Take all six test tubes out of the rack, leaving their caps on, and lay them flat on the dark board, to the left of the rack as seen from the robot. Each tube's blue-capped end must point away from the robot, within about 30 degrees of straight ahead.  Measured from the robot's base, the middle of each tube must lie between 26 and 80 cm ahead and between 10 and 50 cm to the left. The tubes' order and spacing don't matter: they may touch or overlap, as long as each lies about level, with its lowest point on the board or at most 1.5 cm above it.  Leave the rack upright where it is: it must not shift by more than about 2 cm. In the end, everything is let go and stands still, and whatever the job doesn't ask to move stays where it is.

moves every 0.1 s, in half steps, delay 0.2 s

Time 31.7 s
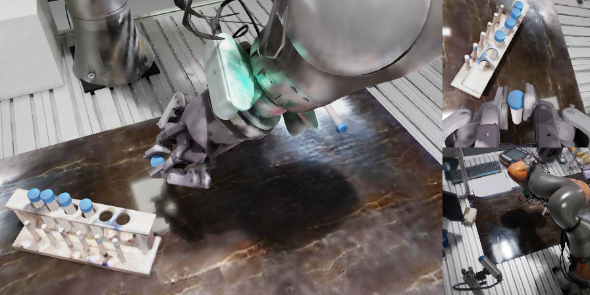C549 R481614341437577512525534409019e481498401

R685556613538446460490e546512536
R677548620536448462490e544512536
R661538622534450466490e540512534
R641532615527454469490e537512532
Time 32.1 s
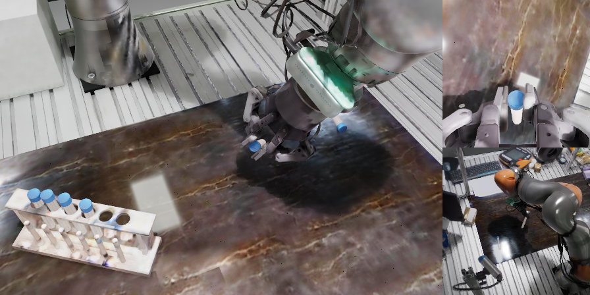C549 R518626363457589517566544439019e489500407

R615524603521462473490e529508529
R584514582517472481490e521506525
R548506550511484488490e515504515
R519504519504494496490e508502506
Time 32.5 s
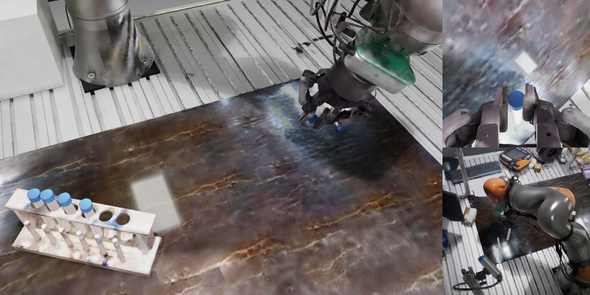C549 R544632384471593524589535470019e495502413

hold
hold
hold
hold
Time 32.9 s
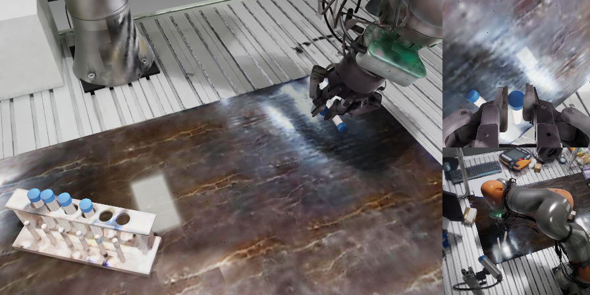C549 R549632389474593526591533476019e496503414

R504510502508488492490
R508520506517476483490
R508526506521476481490
R506526506521476481490
R508528504521476481490
R506528504523476481490
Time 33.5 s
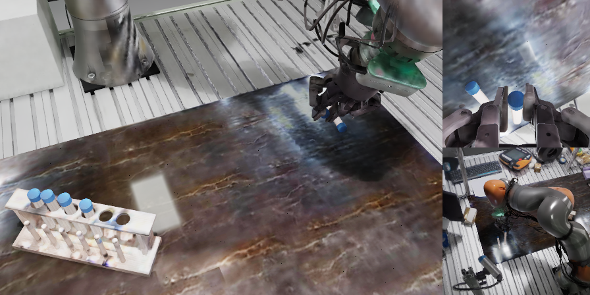C549 R550635390479592532597524495019e495504409

R506528504523476481490
R504528504521476481490
R504528504519482485490
R504526502515486489490
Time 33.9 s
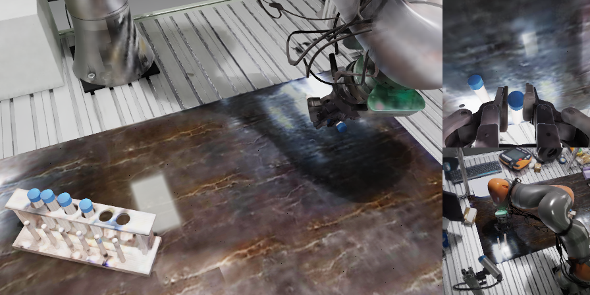C549 R552640391485589543598509517019e492509400

R502528502508492492490
R500526502
R500518502
R500512502
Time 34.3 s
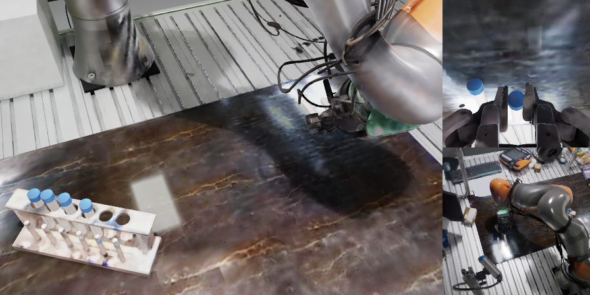C549 R552646391487587548597500526019e492515395

R502508502
R502506500
R502502500500500500520
R502498500500500500520
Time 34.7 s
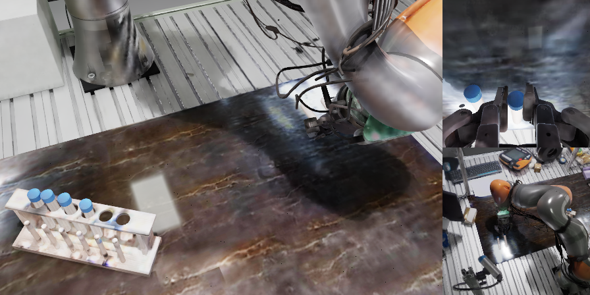C549 R552648391487586549597500526019e492516394

R502486500500500500520
R502474500500500500511
R504470500
R504470498494508504500
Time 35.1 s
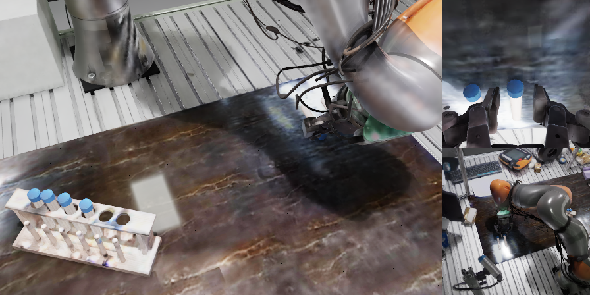C549 R552647391487586549597500526038e492515394

R502472500490514510500
R500470498483518513500
R498472496479522517500
R496470496477524519500
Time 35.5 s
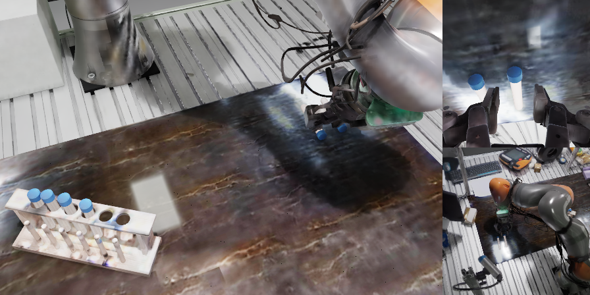C549 R552641391486588546598506518038e492511398

R498472496477524519500
R496472494479524517500
R494472496479524519500
R490472494477526521500
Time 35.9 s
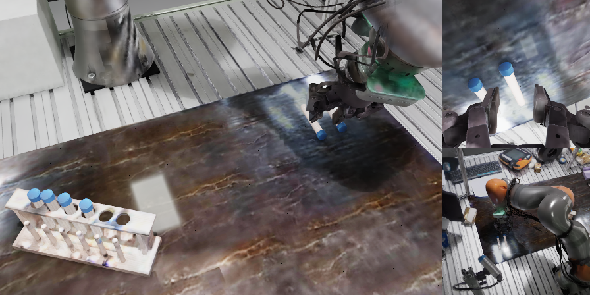C549 R551637390481592535598522497038e494505406

R494472496477524519500
R494472494479524519500
R492472492479524519500
R492474490477524519500
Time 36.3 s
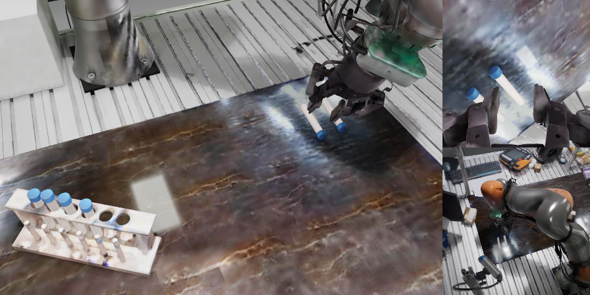C549 R549632389473593526591534474038e497503414

R490474492477524519500
R496486496487514511500
hold
hold
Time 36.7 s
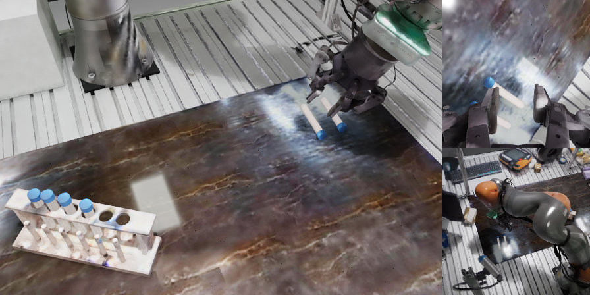C549 R547626388465592518580540454038e501503420

hold
R490500490498504502500e496500496
R468502466494512508500e495502484
R433506435487524515500e489506469
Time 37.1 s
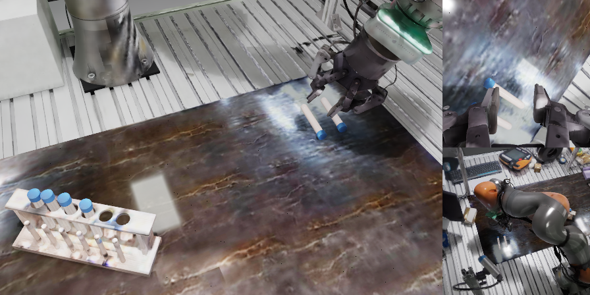C549 R547626387464592517578540452038e501503420

R400508409481534523500e484512453
R371508392475542531500e479516441
R349506383470548535500e471520431
R333502382468552537500e465520426
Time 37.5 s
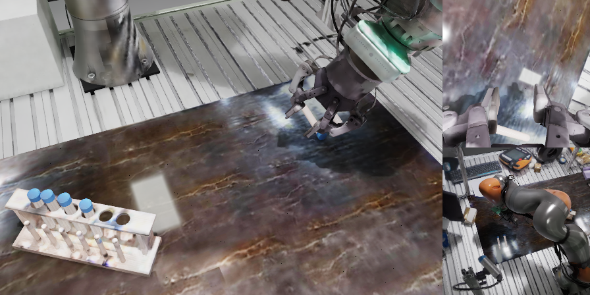C549 R532627373455588513562542434038e499505414

R321496386466552536500e459522424
R317490395464550538500e455522426
R318484410464548538500e451522430
R331484426466544534500e451522436
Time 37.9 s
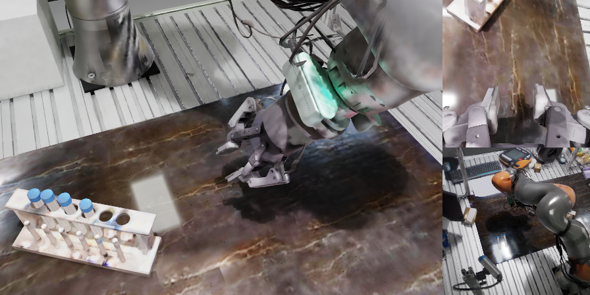C549 R498625348437577512522532408038e492508401

R351484441471538531500e453520444
R374484456475530527500e460518454
R407490470481522519500e468514466
R445494485489512512500e479508479
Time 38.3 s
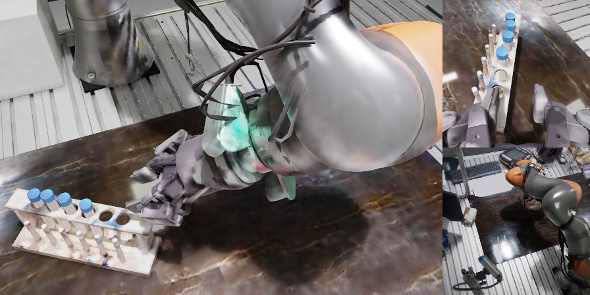C549 R465621333423563515487508401038e483512389

R478500495498504504500e490504490
R496502502
hold
hold
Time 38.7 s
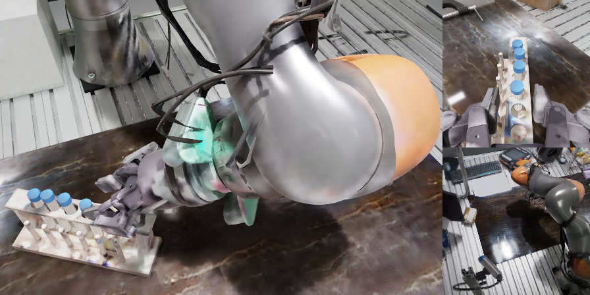C549 R455619330420558516480500402038e480513385

hold
R492510504
R484518505
R478520505
R478520503
R478518503
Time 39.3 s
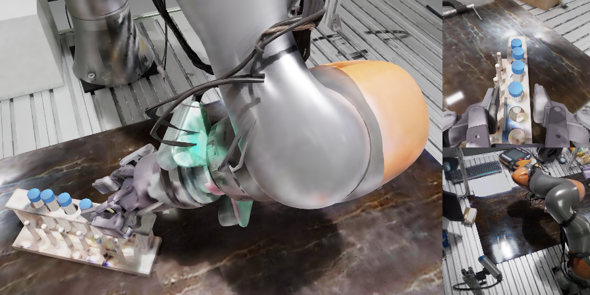C549 R453622331420558517480501402038e479513385

R478516503
R482512501
R488506497
R492502498
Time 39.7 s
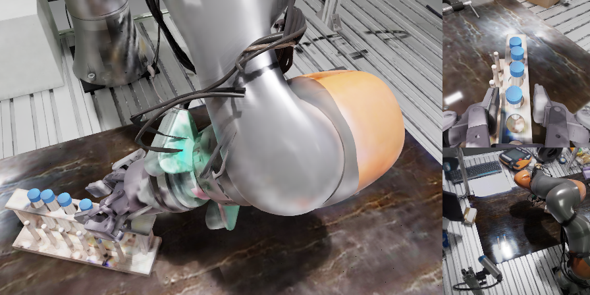C549 R450626332420558517480501402038e478513384

R494502498
R496500498498500500462
R496498496498500500462
R496496498498500500464
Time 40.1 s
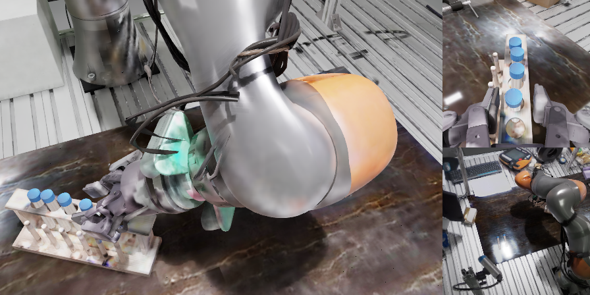C549 R449626332420558517480501402037e477513384

R496496498500500500479
R498484500500500500482
R498474500500500500482
R500466500500500500482
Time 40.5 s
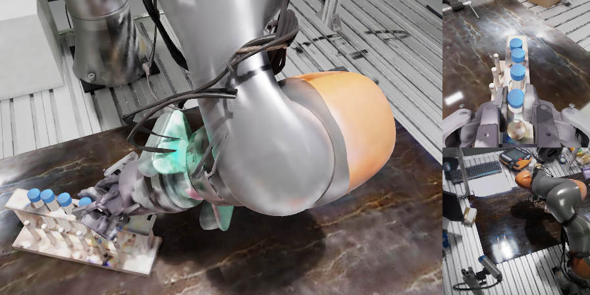C549 R448626332420558517480500402018e477512385

R500466500
R498468498
R498468498
R500474500
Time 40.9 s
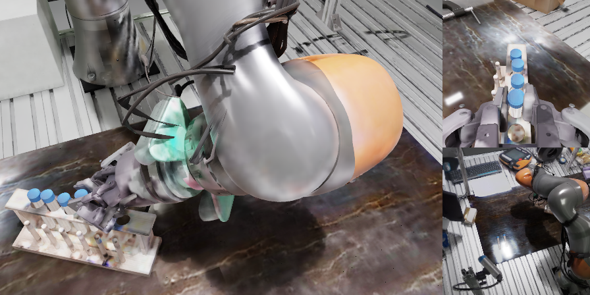C549 R448620332420558517480501402018e476509386

R500474500
R500470500
R500466498
R500466498e505486516
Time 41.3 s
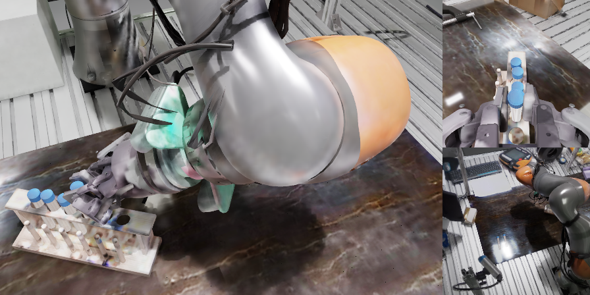C549 R448614332420558517480501402018e475507388

R500468498e507486516
R502466500
R504474500
R504476502504494496490
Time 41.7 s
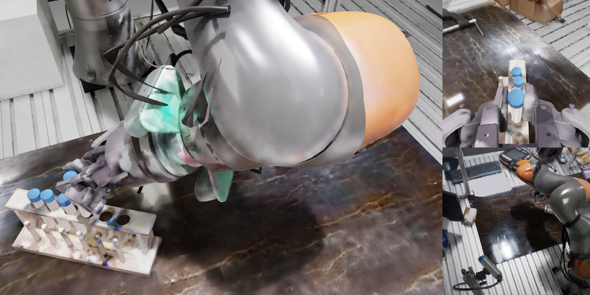C549 R447609331420558517480501402018e475504390

R504476504508488490490
R506474510515480485490
R505472512519474481490
R504480510511484486490
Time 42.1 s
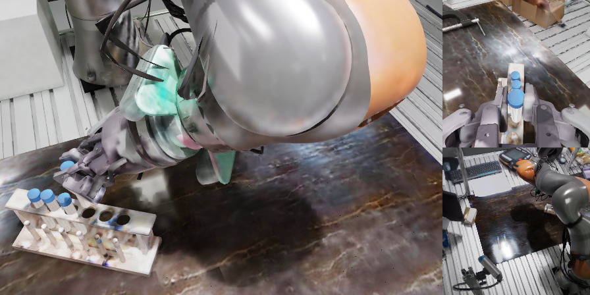C549 R448604332422560515486507401018e473500393

R502490504
hold
hold
hold
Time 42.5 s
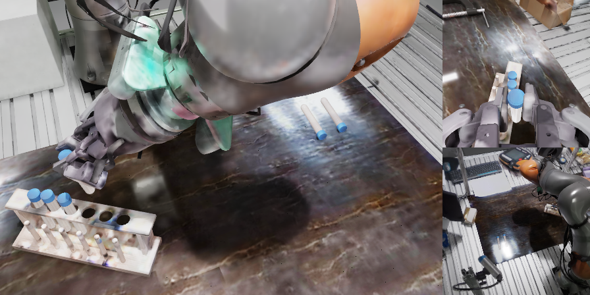C549 R448601334425565512495514401018e468494397

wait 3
R516506503502498498490e506502502
R555522515510488490490e518504507
R609542531521474479490e533504518
R656558551529464469490e549506528
R691564571536454466490e558510535
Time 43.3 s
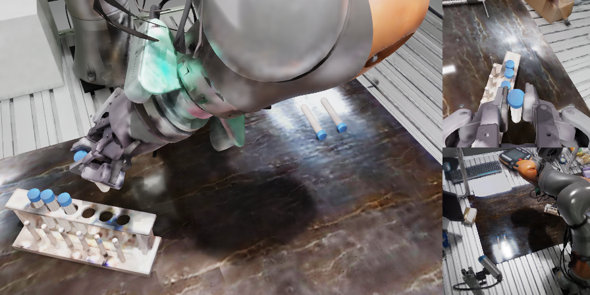C549 R456605336428569512502520402018e471494398

R708564592538448464490e564512541
R715562614538446462490e566512547
R708554628538446462490e562510553
R688544633534448466490e556510551
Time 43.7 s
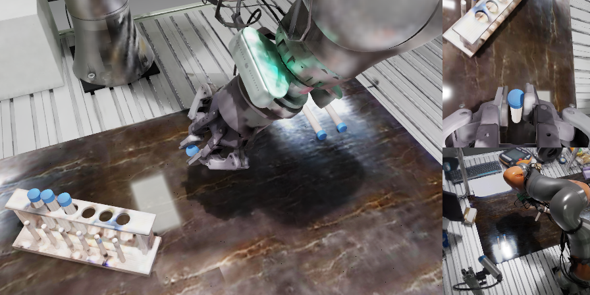C549 R494618352445583512541539418018e481496405

R655532619527456471490e548510546
R617522602521466479490e536508538
R571512561511480486490e523506523
R527506525504492496490e510502510
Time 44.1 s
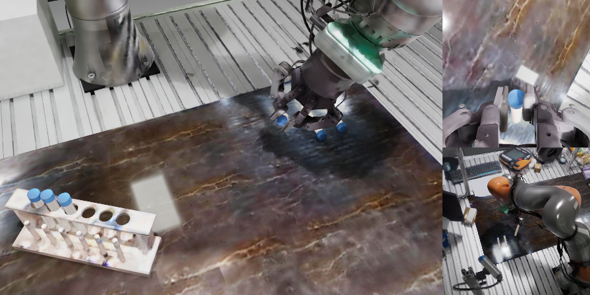C549 R532626380463591517577541450018e491497414

R506502504
hold
hold
hold
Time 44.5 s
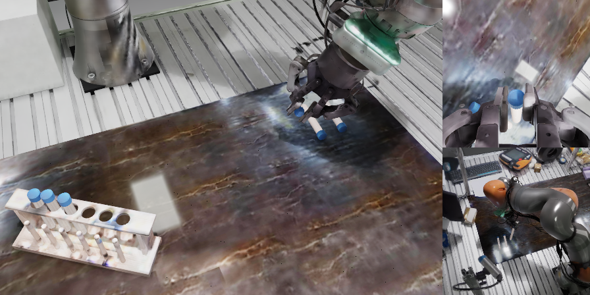C549 R536627383464592517579540453018e493498416

R504508504508488492490
R508520506517478483490
R508524506521476479490
R506522504521476481490
R508522504521476481490
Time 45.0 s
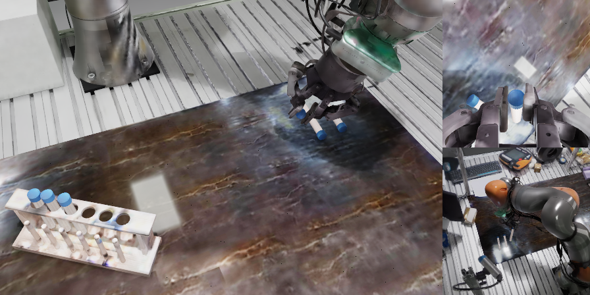C549 R537630384469593521587537466018e491498413

R508526504521476481490
R504528504521476481490
R504528504521476481490
R504528504521478481490
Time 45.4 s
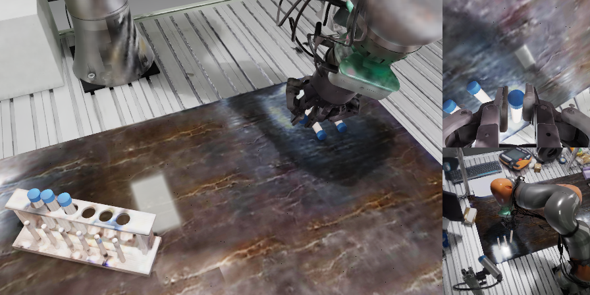C549 R539634385477593530596527490018e487499406

R506528504523478481490
R504526502523476481490
R502528502521476481490
R502528502519482485490
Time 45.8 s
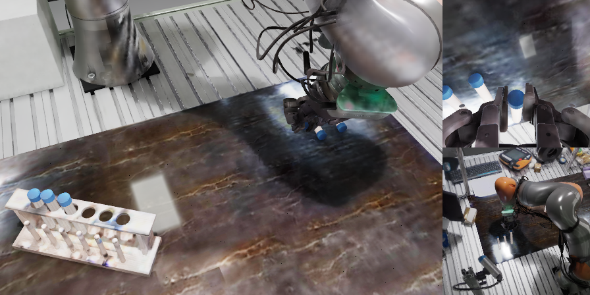C549 R540640386484590541598511514018e484505396

R502528502515486489490
R500528502508492494490
R500526502
R500518500
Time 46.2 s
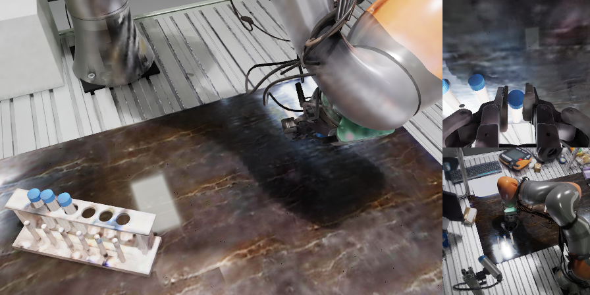C549 R541644387487587548597501525018e482510390

R502512498
R502508498
R502506498
R500502498500500498520
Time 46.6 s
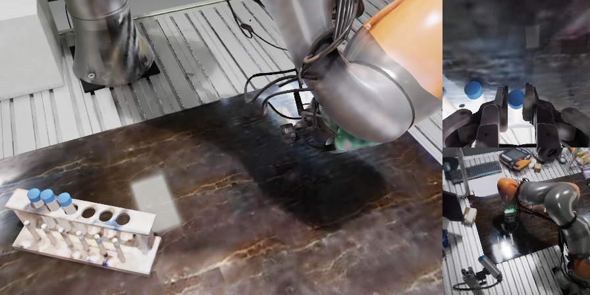C549 R541647387487586549597500526018e483512389

R500498498500500498520
R500486498500500500520
R502474498498500500511
R502470498
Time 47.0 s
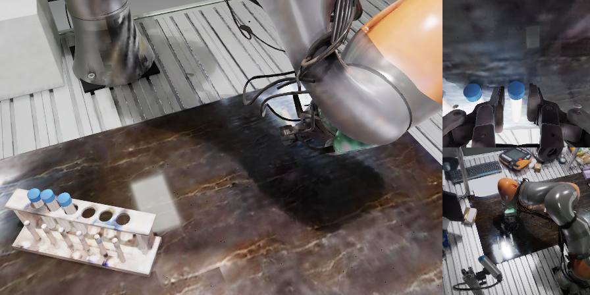C549 R540647387487586549597500526032e483512389

R500470500494506504500
R500472502490514510500
R500472498483520515500
R498474496479524517500
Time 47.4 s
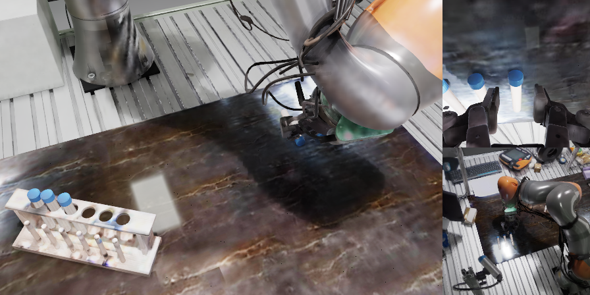C549 R540642387486587547598504521038e482508392

R498472496479524519500
R496472496479524519500
R496472496477524519500
R494472496477524519500
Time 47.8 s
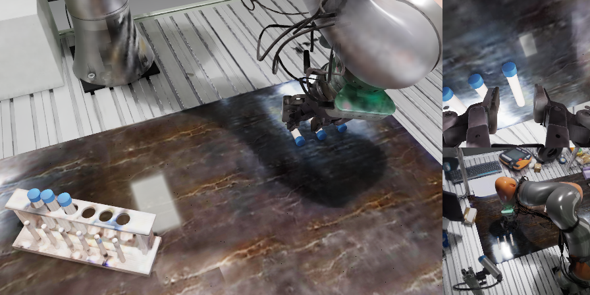C549 R540638386482591538598518502038e484503399

R494472496479524519500
R492472496479524519500
R494472494477524519500
R494472494479524519500
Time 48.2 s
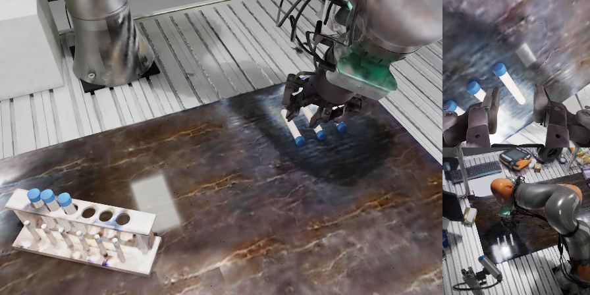C549 R538632385474593527592532477038e488498409

R494472494479524519500
R492474492477524521500
R492474492479524521500
R492476494479524519500
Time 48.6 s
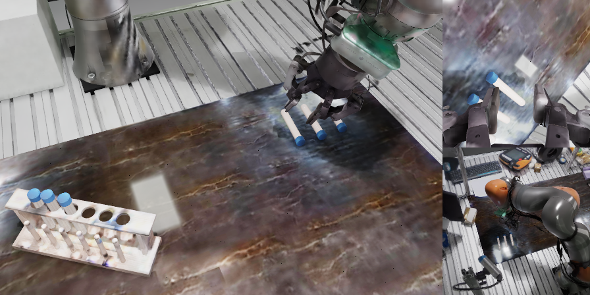C549 R537627384466592519582539457038e492497415

R488478489479526519500
R488476491479526521500
R494486494487514511500
hold
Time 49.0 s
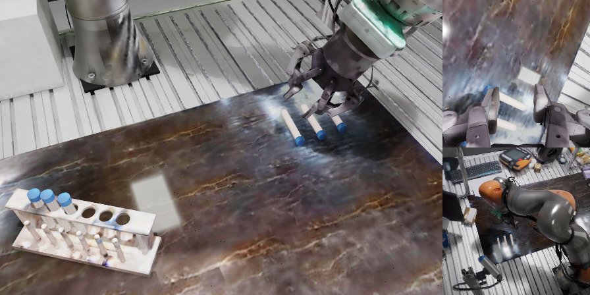C549 R535622383456589513565542437038e496499420

hold
hold
R487502485496504504500e500502494
R454506454490514510500e493506478
R406510416483528517500e484510453
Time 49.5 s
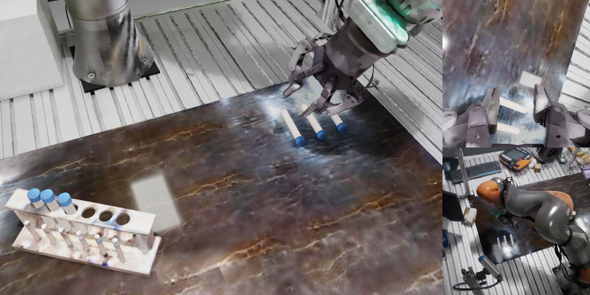C549 R534621382453588511561541432038e498500420

R357510385475542527500e473514433
R322508372468550533500e462518418
R298508373466554536500e452522410
R281502384466554538500e444522409
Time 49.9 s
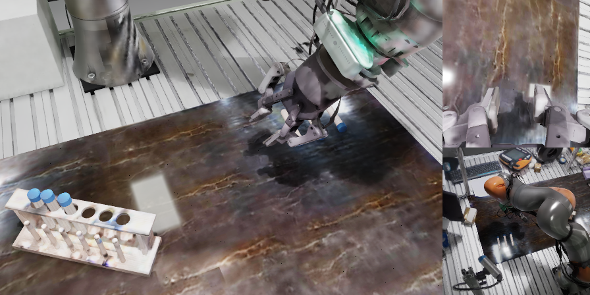C549 R513622363443582508538535415038e494502412

R280498402466550536500e438522413
R293494424470544535500e435518423
R322492446475536531500e441518435
R363494466481528523500e452516452
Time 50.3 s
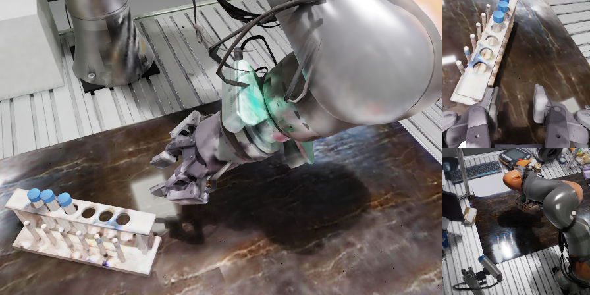C549 R466620337425565512493511401038e483506394

R417498484489518514500e467508470
R464500496496508506500e485504487
R494502502
hold
